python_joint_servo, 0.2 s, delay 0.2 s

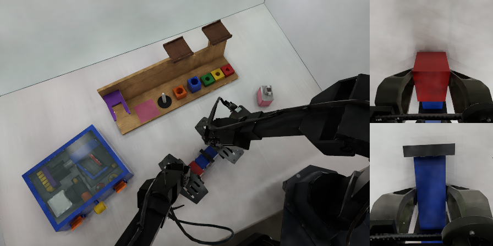R joints 28 20 41 -18 33 121, 275 -174 29, 4 -16 -99, -98 -22 -1, 37. L joints -52 27 28 -16 22 -142, 238 -42 27, 6 -23 -97, 97 24 0, 46. Camera 153 15 763, 31 -17 -94, -51 -86 -1
right.servo_j([0.487, 0.343, 0.707, -0.311, 0.571, 2.108])
right.gripper.move(0.037)
left.servo_j([-0.903, 0.472, 0.491, -0.277, 0.392, -2.476])
left.gripper.move(0.046)

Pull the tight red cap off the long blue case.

right.gripper.move(0.000)
left.servo_j([-0.866, 0.425, 0.582, -0.318, 0.363, -2.406])
left.gripper.move(0.000)
